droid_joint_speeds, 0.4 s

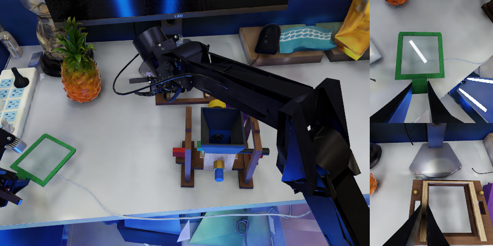R joints 25 139 123 -35 20 28, 587 -98 89, 65 -7 -76, -16 -99 -5, 10. L joints 1 103 66 -26 22 41, 416 253 62, 39 -38 -84, -68 -73 1, 26. Camera 71 -12 607, 59 -15 -80, -25 -97 0

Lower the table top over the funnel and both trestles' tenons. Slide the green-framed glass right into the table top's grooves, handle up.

[-0.07, -0.25, -0.11, -0.04, -0.25, -0.13, 1.00, -0.33, -0.28, -0.12, -0.06, -0.23, -0.39, 1.00]
